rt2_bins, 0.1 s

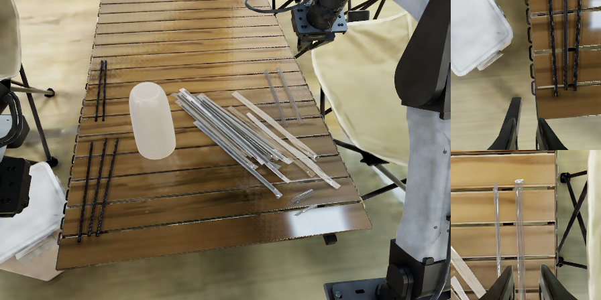R 507 -257 138, 34 2 -94, 6 -100 0, 21. L 158 255 140, 30 2 -95, -3 -100 -3, 17. Camera -81 2 551, 59 -10 -80, -10 -99 5

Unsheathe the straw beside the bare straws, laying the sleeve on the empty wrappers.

0 128 128 128 128 128 128 198 128 128 128 128 128 128 209
